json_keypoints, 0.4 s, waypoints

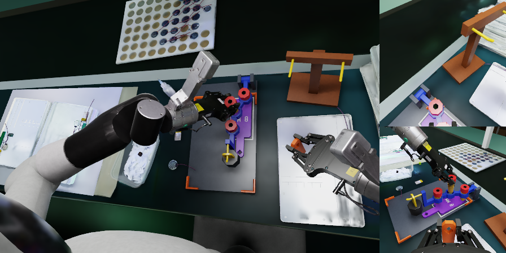R 303 -203 171, 50 80 -34, 85 -53 0, 22. L 426 -40 125, 48 -50 -72, -72 -69 0, 30. Camera 145 -199 773, 29 36 -89, 11 -93 -34
{"right": {"points": [242.2, -298.1, 211.4, 285.1, -191.5, 171.0, 320.3, -213.8, 171.1]}, "left": {"points": [368.4, 19.8, 211.1, 408.4, -57.1, 124.4, 444.3, -22.5, 124.6]}}

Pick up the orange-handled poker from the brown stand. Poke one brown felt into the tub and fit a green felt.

{"right": {"points": [242.0, -298.2, 211.6, 294.0, -197.4, 171.2, 310.9, -208.1, 171.3]}, "left": {"points": [367.2, 19.6, 200.9, 418.1, -46.6, 114.2, 432.5, -32.7, 114.3]}}
